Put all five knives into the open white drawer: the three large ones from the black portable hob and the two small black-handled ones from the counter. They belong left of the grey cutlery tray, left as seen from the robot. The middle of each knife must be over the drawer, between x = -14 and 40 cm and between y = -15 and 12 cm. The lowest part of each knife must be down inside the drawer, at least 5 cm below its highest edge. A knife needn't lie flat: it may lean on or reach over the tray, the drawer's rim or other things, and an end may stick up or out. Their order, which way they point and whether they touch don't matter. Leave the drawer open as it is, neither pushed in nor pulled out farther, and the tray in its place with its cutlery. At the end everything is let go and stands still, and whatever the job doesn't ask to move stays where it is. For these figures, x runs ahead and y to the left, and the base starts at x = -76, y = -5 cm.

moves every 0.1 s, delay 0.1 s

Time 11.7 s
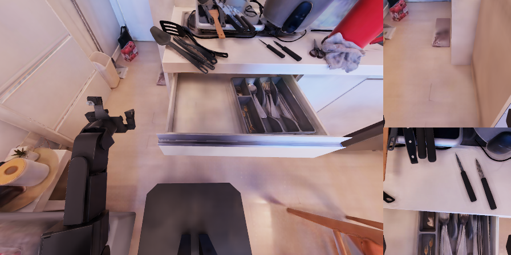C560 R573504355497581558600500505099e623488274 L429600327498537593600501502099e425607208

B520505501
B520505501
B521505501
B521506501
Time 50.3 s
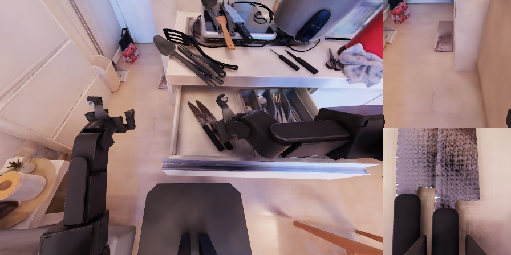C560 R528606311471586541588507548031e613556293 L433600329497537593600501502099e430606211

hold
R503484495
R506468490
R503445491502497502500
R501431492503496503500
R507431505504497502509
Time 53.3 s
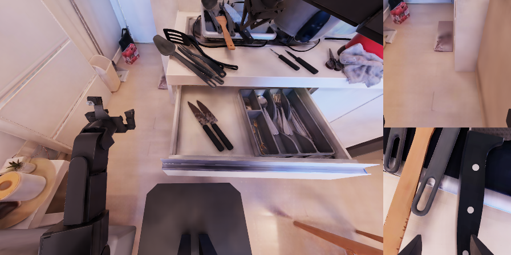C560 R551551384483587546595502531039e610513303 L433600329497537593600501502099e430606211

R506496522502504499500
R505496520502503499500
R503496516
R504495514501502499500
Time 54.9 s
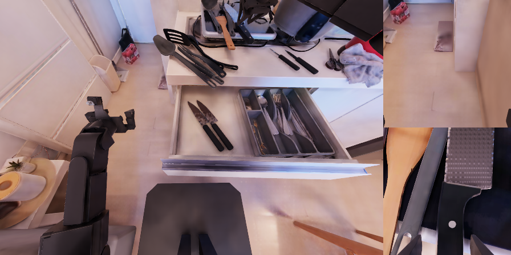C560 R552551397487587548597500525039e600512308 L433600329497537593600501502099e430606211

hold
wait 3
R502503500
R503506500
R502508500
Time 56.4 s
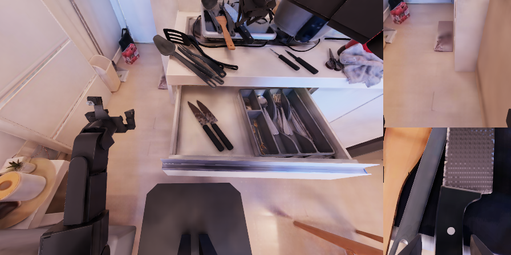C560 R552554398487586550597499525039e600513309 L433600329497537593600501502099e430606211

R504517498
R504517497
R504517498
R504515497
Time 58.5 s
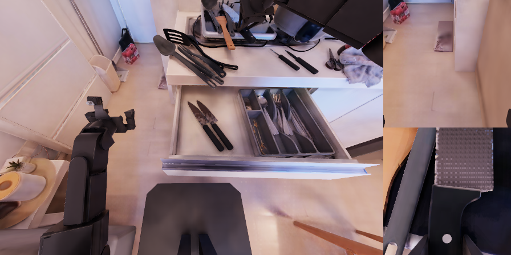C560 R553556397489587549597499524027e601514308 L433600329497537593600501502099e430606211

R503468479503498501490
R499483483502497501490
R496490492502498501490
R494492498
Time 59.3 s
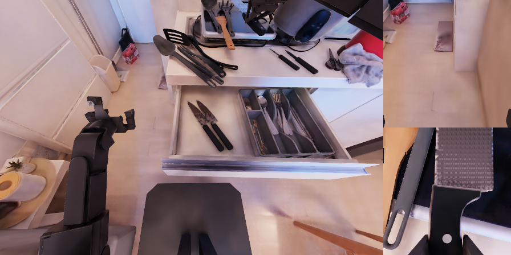C560 R555548392489586550597499524027e606511305 L433600329497537593600501502099e430606211

R498495500
R500497500
hold
hold
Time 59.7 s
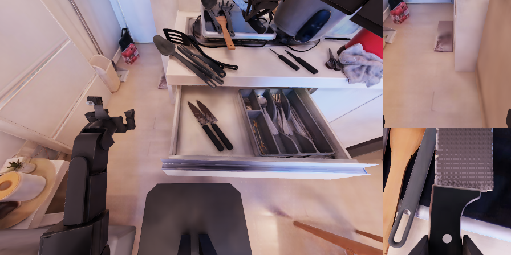C560 R554547392488585551597499524027e606510305 L433600329497537593600501502099e430606210

hold
R499500485499495500490
R497499470499490500490
R498499473499491500490
R496500472499491500490
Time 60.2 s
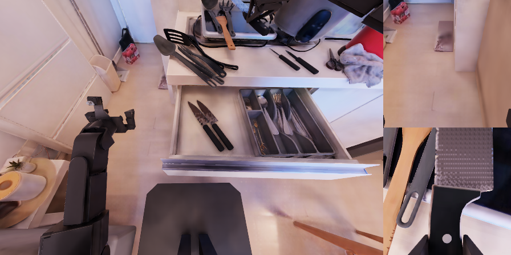C560 R555546384484586549595500532027e612510301 L433600329497537593600501502099e430606211

R494502467498489500490
R494502459498486500490
R498503472499491500490
R496505472498492500490
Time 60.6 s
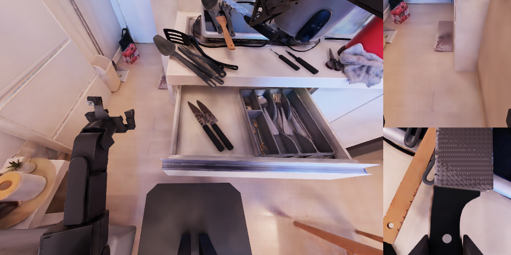C560 R554545373477586545589500545027e619510295 L433600329497537593600501502099e430606211

R494505467497489500490
R494505460498487500490
R498505473499492500490
R497507471498491500490
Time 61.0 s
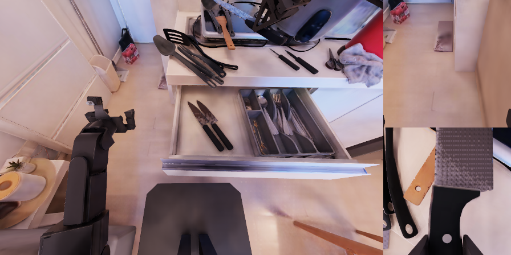C560 R552543361471586541582501557027e625510289 L433600329497537593600501502099e430606211

R495507466497489500490e512498486
R497506459497488500490e515497482
R500506473498492498490
R498502473499492499490
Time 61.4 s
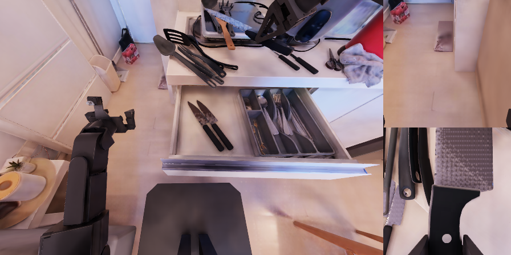C560 R551545348465587534574504567027e630510284 L433600329497537593600501502099e430606211

R495501468499489499490
R496501460498487499490
R498500474499492500490
R497501475499493499490
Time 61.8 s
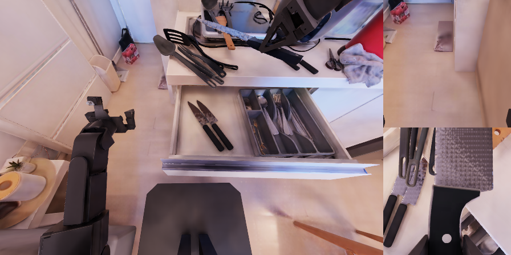C560 R550545337461588527564505576027e633510279 L433600329497537593600501502099e430606211

R496502468498491499490e507494488
R496503460498488498490e508494486
R499503473499493498490
R497509474497494497490
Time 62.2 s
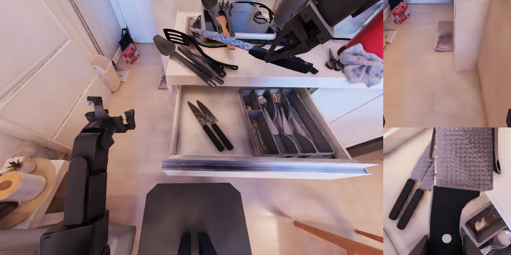C560 R548545324459589520554505584027e636508275 L433600329497537593600501502099e430606211

R495511469496493496490
R494513461496492495490
R496510472497495496490
R495514474496496495490e497491502
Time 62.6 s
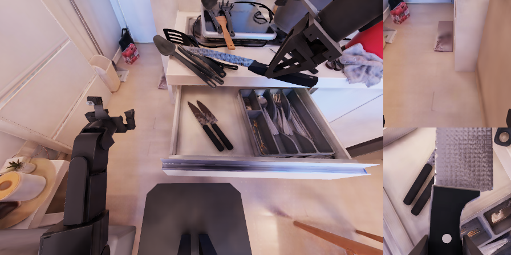C560 R546548313462591514547506588027e636508274 L433600329497537593600501502099e430606211

R494518472495498493490e494489507
R492522465494497491490
R492517472495496494490
R489521477496497494490
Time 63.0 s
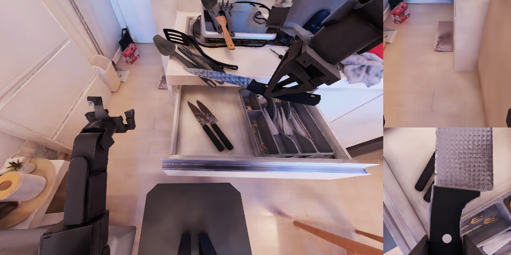C560 R545554303469595508548508587027e634505276 L433600329497537593600501502099e430606211

R489528481496503492490e482494525
R486536474494501491490e475495534
R490524479496497493490
R493525492500502498490
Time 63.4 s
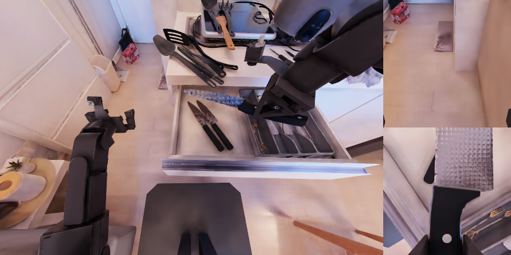C560 R542563296478598505553508584027e629505283 L433600329497537593600501502099e430606210

R494533502502510501490
R493539495498508500490
R493539497500507502490
R494537507504509504490
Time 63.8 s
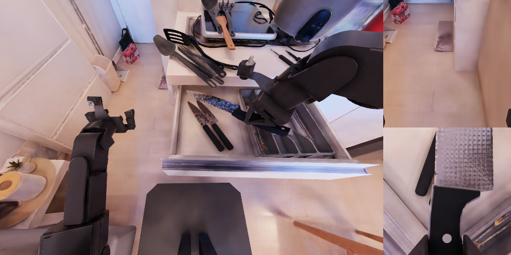C560 R540573301476595517566503575027e626510288 L433600329497537593600501502099e430606211

R497529501500506502490
R497530502501507501490
R494533512506511503490
R494530502500506502490
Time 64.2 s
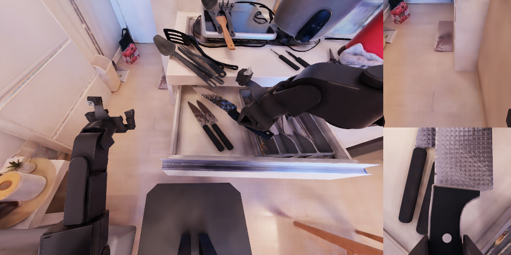C560 R540582306474592530577501564027e624518291 L433600329497537593600501502099e430606211

R496532503500506501490
R497531515506511502490
R496531507502508501490
R496531502500506500490e490533505
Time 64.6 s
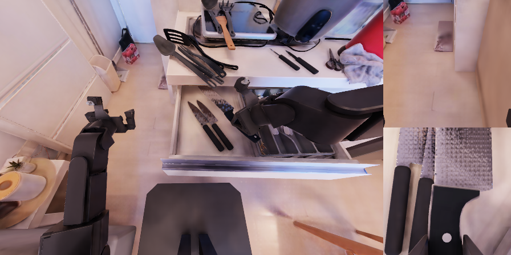C560 R539592308474590536583501556027e621528294 L433600329497537593600501502099e430606211

R497526509503507501490e492531502
R495529507501507501490
R496525505501505500490
R495515505
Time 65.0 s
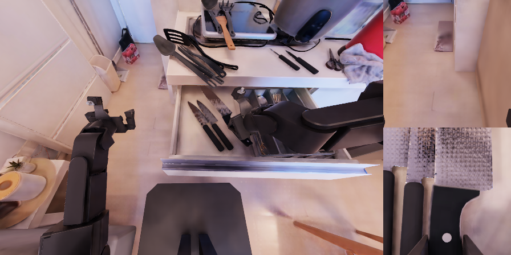C560 R539598311476587544588500548027e619536294 L433600329497537593600501502099e430606211

R497516502
R497516502
R497518502499501499490
R496517501
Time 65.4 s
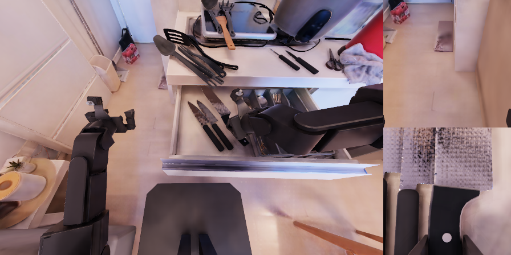C560 R539600312476586545588500547027e618539294 L433600329497537593600501502099e430606211

R495516501
R496516501499501500490e496516499
R498515501e496516498
R497514498498501499514
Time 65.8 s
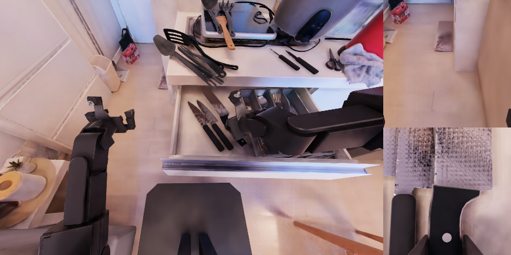C560 R539604313476586545589500546027e618542294 L433600329497537593600501502099e430606211

R498509501499500499511
R497507500499499499510
R498507501
R499508500
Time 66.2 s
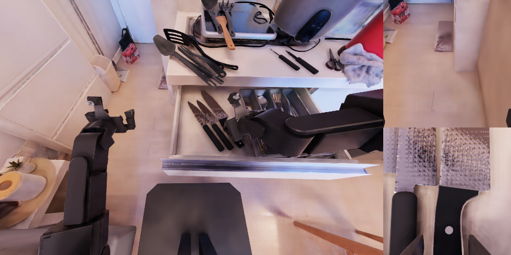C560 R538604313476586545589500546036e618543294 L433600329497537593600501502099e430606211

R498509499
R498506500
R498505499
R500504498
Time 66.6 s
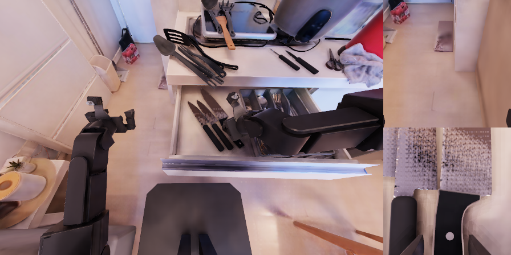C560 R538604314477586545589500546036e617543294 L433600329497537593600501502099e430606211

R500503498
hold
hold
hold
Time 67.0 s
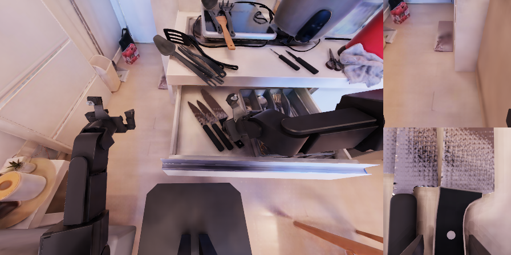C560 R538605313477587544589500546036e617544294 L433600329497537593600501502099e430606211

hold
R503485495
R505470490
R504449490
R502435492502498503500
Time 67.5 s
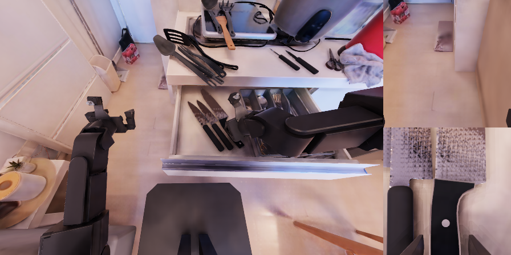C560 R539599311480588543589499545036e618539294 L433600329497537593600501502099e430606210

R512435502502498503500e525460485
R520438510502497502500
R532455520
R532466525503500501500
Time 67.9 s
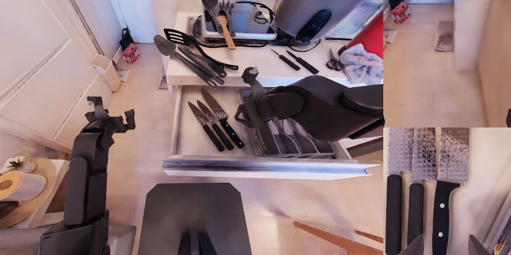C560 R544578312475588541587501550036e626526288 L433600329497537593600501502099e430606211

R534479524
R528484525502505500500
R527484523502504500500
R527484521500500500500
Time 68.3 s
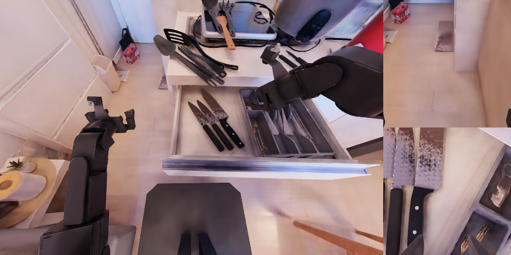C560 R551574317474589537584502554036e635520277 L433600329498537593600501502099e430606211

R539479530501503499500e518492468
R531483525502505499500e512496478
R527485523501504501500
R528488519498500500500
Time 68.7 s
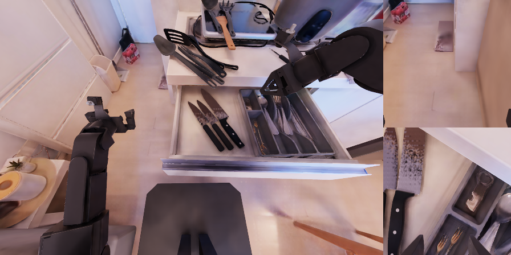C560 R560569325473589536583502556036e639517270 L433600329497537593600501502099e430606211

R539483528500504500500
R530483524502505500500
R527486523501505500500
R527488524
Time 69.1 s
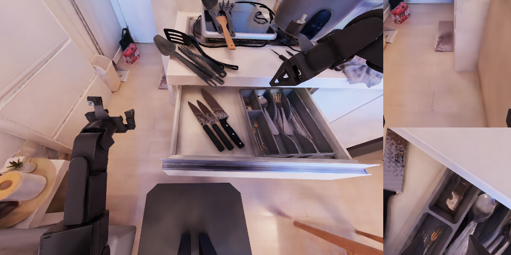C560 R569566332474591533583503556036e641516267 L433600329497537593600501502099e430606211

R535486533501505500500
R528487524501505500500
R524490525502506500500
R522493528502505500500
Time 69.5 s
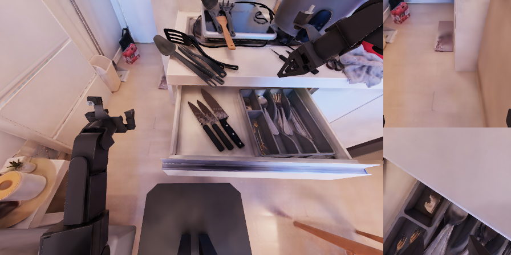C560 R577565341476591534585502553036e641515267 L433600329497537593600501502099e430606211

R527494535502506500500
R517493526502504500500
R516495526502505500500
R517497529502505500500
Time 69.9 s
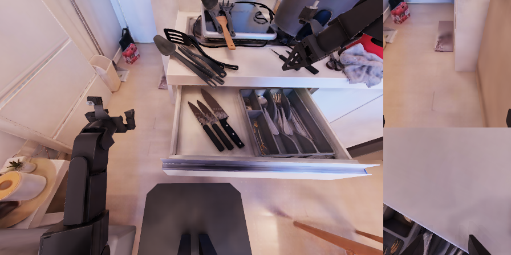C560 R585565350478591535587502549036e639516270 L433600329497537593600501502099e430606211

R519498534502507500500
R516498526502506500500e494505510
R513498520501504499500e496505508
R510498517501503500500
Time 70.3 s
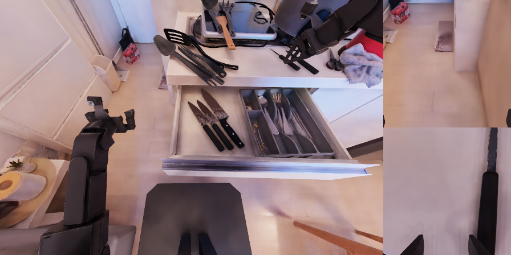C560 R590565361482591538590500543036e637516274 L433600329497537593600501502099e430606211

R509501516501503500500
R508500513501503501500
R508500510
R506500509
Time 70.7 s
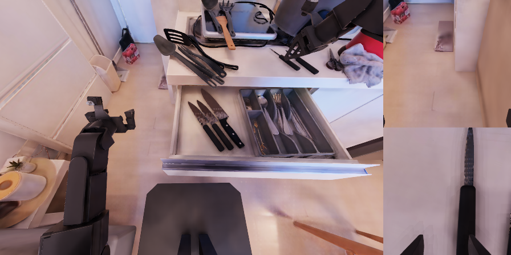C560 R593566365483591538591500541036e636517276 L433600329497537593600501502099e430606211

R505499508501502500500
R504499508
R503499508
R504499507500502500500
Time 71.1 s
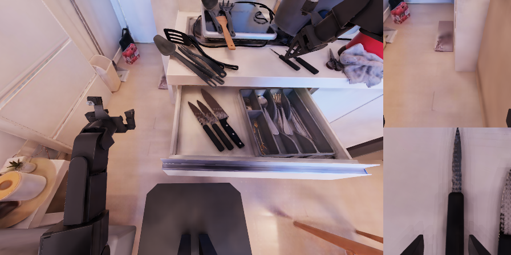C560 R595566368484591539592500540036e635517278 L433600329497537593600501502099e430606211

R503498505
R501497502
R500497501
R500497501
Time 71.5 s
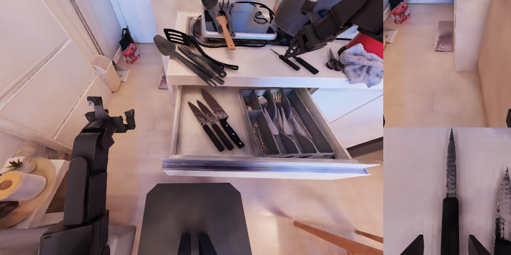C560 R595567369484591539592500538036e634517279 L433600329497537593600501502099e430606211

R500497501
R500497501
R500497501
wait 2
R501502501
R503505501501501501500
R504506502
R504508500
R504511499
R503510499
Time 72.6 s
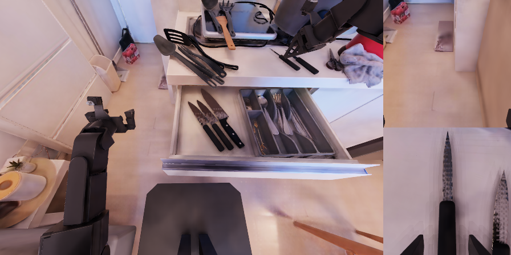C560 R595568370484590540593500538036e634518279 L433600329497537593600501502099e430606211

R503511498
R503511499
R502511498
R502511498
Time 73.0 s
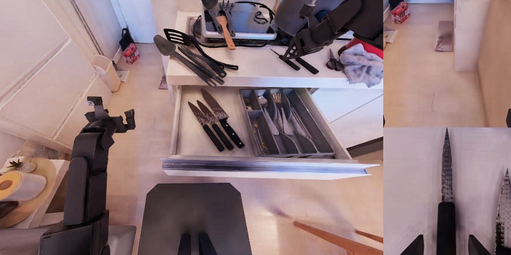C560 R596570370484590541593500537036e634519279 L433600329497537593600501502099e430606211

R502512498
R502511498
R502512498
R502512499
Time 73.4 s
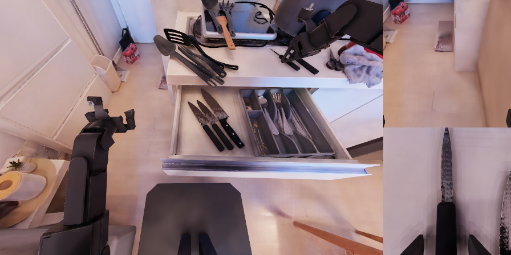C560 R596572370484590541593500537036e634520279 L433600329497537593600501502099e430606211

R500500500500500500500
hold
hold
hold
R500501500500500500464
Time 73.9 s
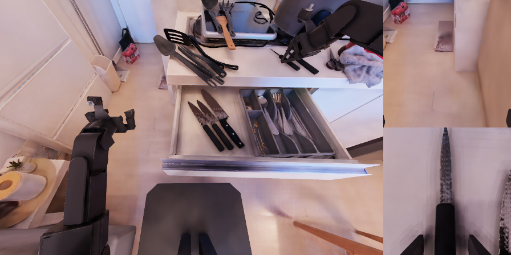C560 R596572370483590541593500537036e634520279 L433600329497537593600501502099e430606211

R500501500500500500464
R500500500500500500478
R500500500500500500485
R500495500500500500485
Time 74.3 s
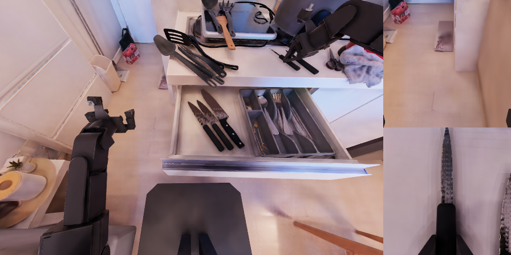C560 R596572370483590541593500538016e634519279 L433600329497537593600501502099e430606211

R500488500500500500485
R501483498
R501477498
R502478494
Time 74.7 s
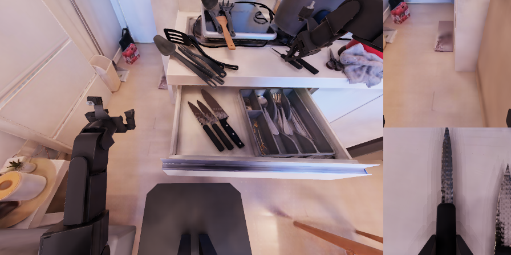C560 R596569370485591539593499537016e634519278 L433600329497537593600501502099e430606211

R503480492
R503486492
R503490495
R500493497
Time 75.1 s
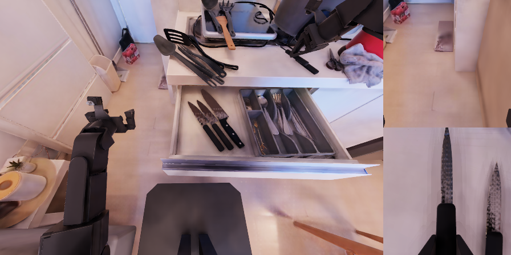C560 R597566368485590540593499537016e635517277 L433600329497537593600501502099e430606211

R500493497
R501493497
R501493498
R501495499
R500497499
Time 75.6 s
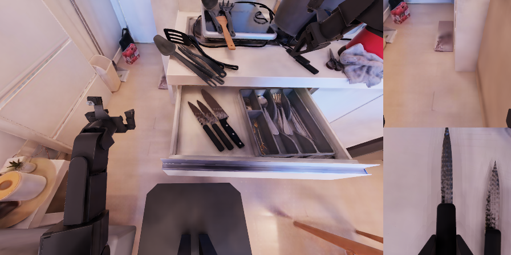C560 R597564368484590541593499537016e636517276 L433600329497537593600501502099e430606211

hold
hold
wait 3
R492500488500498501490
R483500475499497501490
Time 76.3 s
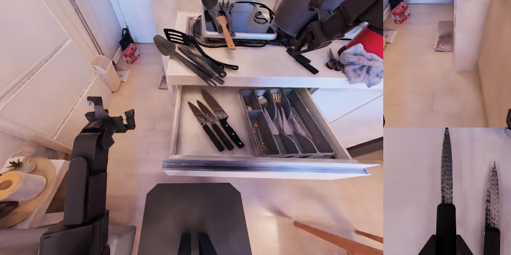C560 R597564367484590541593500537016e637517275 L433600329497537593600501502099e430606211

R483501476499496500490
R480503475499495500490
R478504472499495501490
R476504466499494501490
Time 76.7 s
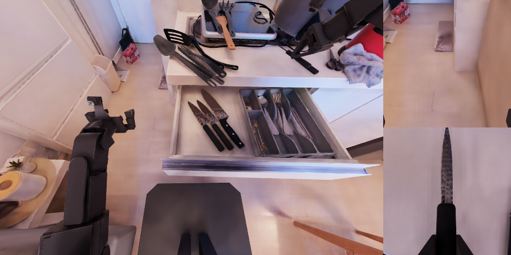C560 R590562357481589540591501541016e639516271 L433600329497537593600501502099e430606211

R482505475498496501490
R480507475498495501490
R480507471498496501490
R477507464498495501490
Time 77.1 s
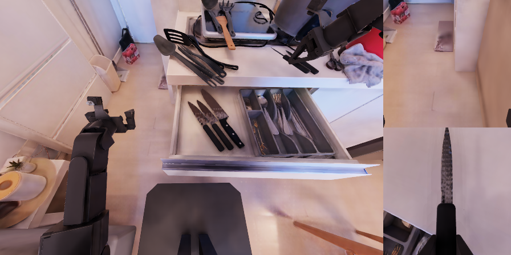C560 R583561348478590539589503545016e641516267 L433600329497537593600501502099e430606211

R482506474498495500490
R480506475498495501490
R478506472498496501490
R475507466498494501490
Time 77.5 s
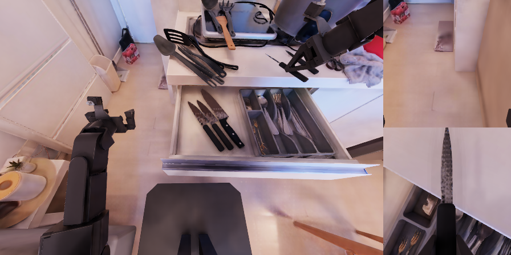C560 R577561338476590537587504548016e642516264 L433600329497537593600501502099e430606211

R480507474498495501490
R480509477498496501490
R476510476498497501490
R469512469497494502490
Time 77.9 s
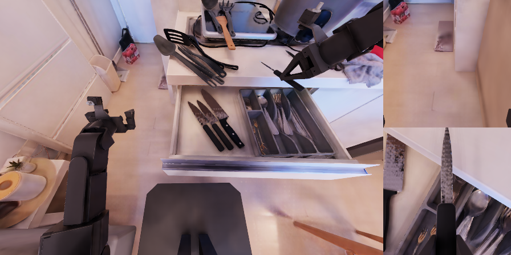C560 R570562330473590535586505551016e643516263 L433600329497537593600501502099e430606211

R475510476498494501490e497511507
R473513480498494501490e495513513
R466514481498495502490
R459515476497493502490
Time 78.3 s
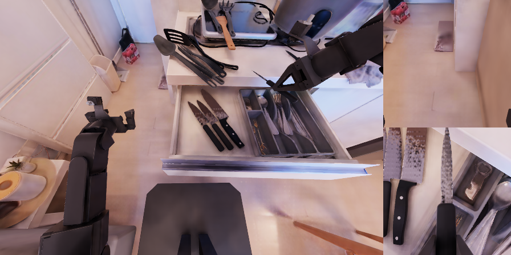C560 R561565321470590533584508553016e642519266 L433600329497537593600501502099e430606211

R468513481498493501490
R470516483498494501490
R468518485498495502490
R459521480496493502490
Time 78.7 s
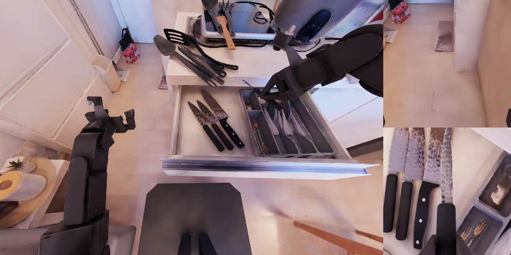C560 R551568316467589531581510557016e637522273 L433600329497537593600501502099e430606211

R469517484497494501490
R470516485498494502490e482522524
R468519486498496502490e478526526
R458523480496494503490
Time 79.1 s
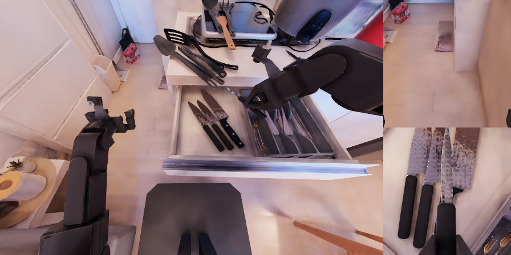C560 R541573312465589529580512559016e631527282 L433600329498537593600501502099e430606211

R467515485497494502490
R472518486497496501490
R470522489498499501490
R460527483496496502490
